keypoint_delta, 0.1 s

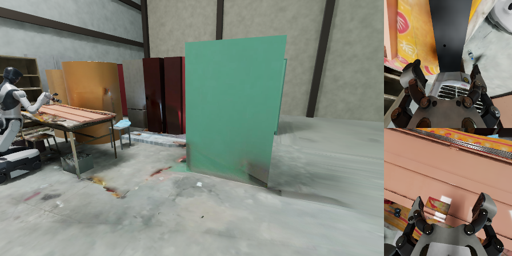R -2288 436 3122, 12 58 81, 99 1 -16, 121. L -3195 539 3321, 1 100 10, 7 9 -99, 106. Camera 657, 0 28 96, 100 0 0

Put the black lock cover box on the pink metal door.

L496502496501500507502499498
